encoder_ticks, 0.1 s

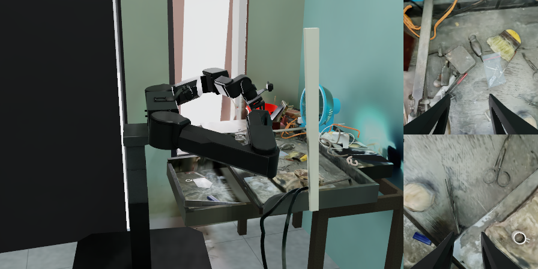R joints -83 35 80 -118 -82 -27 85, 502 -74 94, 17 20 -96, 82 -57 3, 34. L joints 94 -43 -84 121 68 78 -90, 562 191 175, 50 0 -87, 1 -100 1, 49. Torso joints 200. Base. Camera 22 -1754 806, 13 93 -34, 99 -14 0
1106,2450,2955,703,1116,1745,3012,34,3115,1564,1098,3426,2825,2936,1029,49,200,0,0,2048

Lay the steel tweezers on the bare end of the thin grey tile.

1099,2427,3005,725,1088,1779,2977,34,3115,1564,1098,3426,2825,2936,1029,50,200,0,0,2048
